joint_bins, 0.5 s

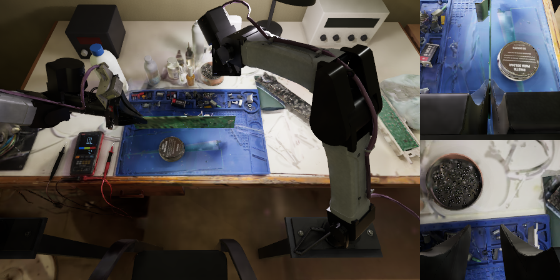R joints 36 125 105 -33 29 29, 473 -165 97, 72 -8 -69, -7 -100 4, 34. L joints -35 105 53 25 51 22, 290 75 91, 1 -96 -29, -100 -1 1, 2. Camera -77 -108 628, 49 -1 -87, 0 -100 1

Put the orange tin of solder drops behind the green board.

121 158 170 116 123 126 101 128 128 128 128 128 128 0
